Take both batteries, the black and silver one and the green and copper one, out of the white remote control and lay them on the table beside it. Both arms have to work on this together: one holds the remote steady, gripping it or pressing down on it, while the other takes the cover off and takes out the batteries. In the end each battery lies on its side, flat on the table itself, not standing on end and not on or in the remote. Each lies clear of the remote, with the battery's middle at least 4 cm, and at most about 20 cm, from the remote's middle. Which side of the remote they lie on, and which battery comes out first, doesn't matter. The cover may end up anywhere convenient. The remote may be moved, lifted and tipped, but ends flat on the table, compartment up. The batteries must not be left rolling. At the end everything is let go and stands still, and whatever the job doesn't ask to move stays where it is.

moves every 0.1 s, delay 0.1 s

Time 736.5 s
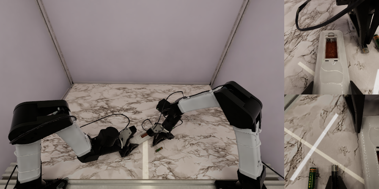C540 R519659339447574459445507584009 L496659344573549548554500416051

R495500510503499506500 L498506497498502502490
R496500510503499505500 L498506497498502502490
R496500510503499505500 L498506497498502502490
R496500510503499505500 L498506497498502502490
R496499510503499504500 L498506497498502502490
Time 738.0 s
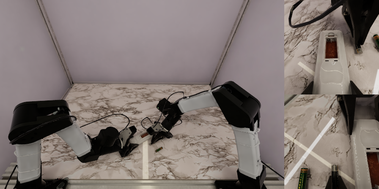C540 R517659342443572461444501583011 L496659344573549548554500416051

R500499499499500499509 L502499500499502500528
R499496498 L501500502
R501485499 L496492499
R503475500 L491484496
R510461505 L481472489
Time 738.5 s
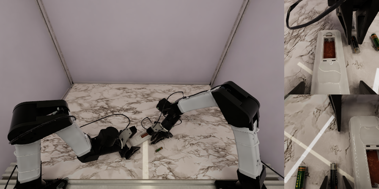C540 R517660343444573461445501583020 L496659343573550546553501415080

R518449510 L475461484
R524444512 L478452484502500494500
R527443511500499503500 L486445488505500490500
R523453504499498502500 L500441496507501486500
R519463497498497502500 L510437502510501482500
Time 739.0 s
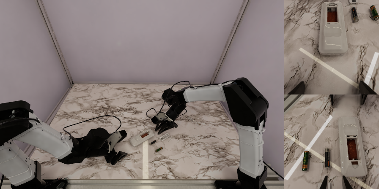C540 R524646351443574464447500585020 L478658334563566542555501416080

R512474492498497501500 L521440507511502480500
R506479490498497502500 L525445509511502480500
R503481492499498503500 L529447512512502479500
R501481494500499503500 L531445514513502477500
R500482495501499503500 L534442515513502476500
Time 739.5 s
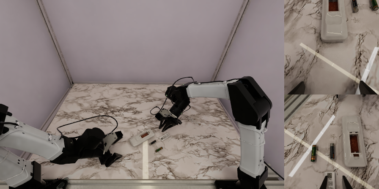C540 R527644350445574460445504583020 L474658332560569540555501416080

R500482496501499504500 L534441515514502476500
R499483497501499504500 L534442515513502476500
R499488497500500503500 L533446514513502477500
R498494498 L530453513511502480500
R498499498 L526460512510501482500
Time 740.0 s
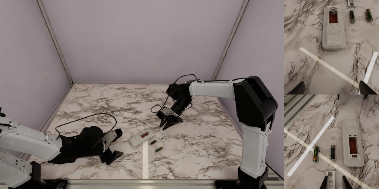C540 R528639350444573462444500583020 L477652333565563543555501416080

R498500499 L523465510509501485500
L518471507507501487500
L514478505506501490500
L510483505505501492500
R500502500 L507487504503501494500
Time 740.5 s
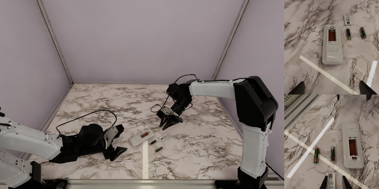C540 R527638349443572461444501583020 L482646335571554546554500416080

R500502500 L504492502502500496500
R500503500 L502496501
R500502500
R500502500
R500502500 L499502500
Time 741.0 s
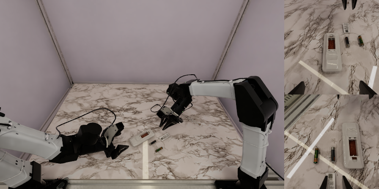C540 R527638349443572461444501583020 L483643336573549547554500416080

R500502500 L499502500
R500502500 L499502500
R500502500 L499502500
R500502500 L499502500
R500502500 L499502500
R500502500 L499502500
R500502500 L499502500
R500502500 L499502500
R500502500 L499502500
R501502500 L499502500
R501502500 L499502500
R501502500
R501502500
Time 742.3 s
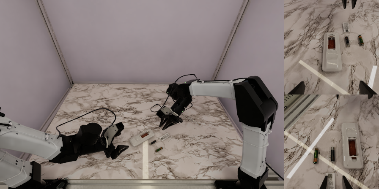C540 R527638349443572461444501583020 L483644336573550547554500416080

hold
hold
hold
hold
hold
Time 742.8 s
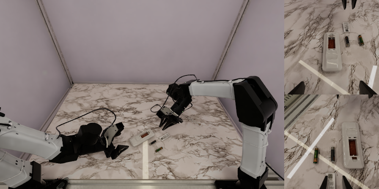C540 R527639349443572461444501583020 L483644336573550547554500416080

done
